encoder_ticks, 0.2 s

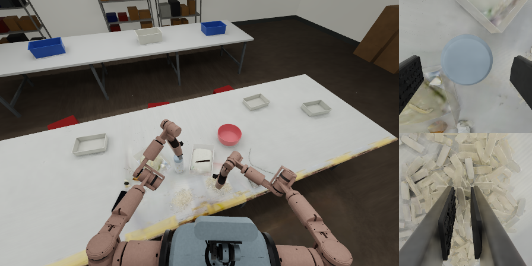R joints -27 94 23 -57 52 86 -17, 482 -74 31, 12 8 -99, 94 -34 8, 12. L joints -155 -98 124 -58 -33 109 17, 596 224 222, 8 -11 -99, -82 -57 0, 82. Camera -49 70 1206, 65 1 -76, 3 -100 2
1745,3113,2304,1405,2640,3025,1859,12,282,928,3459,1386,1672,3292,2237,82

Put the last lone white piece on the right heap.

1745,3113,2304,1405,2640,3025,1859,14,282,928,3459,1386,1672,3292,2237,82
